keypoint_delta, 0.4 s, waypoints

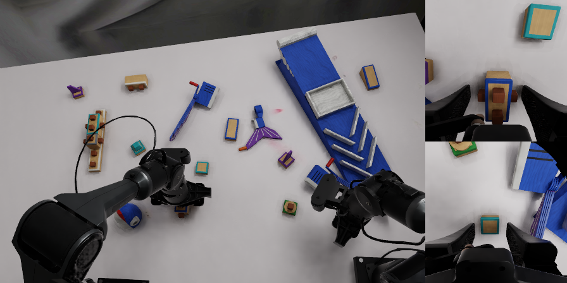R 226 802 162, -1 100 0, 55 0 84, 48. L -161 824 219, 0 100 0, 100 0 -4, 76. Camera 843, -9 91 41, 99 10 0

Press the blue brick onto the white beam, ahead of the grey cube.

R500499500500500499500501499 L500504499439499500565500495
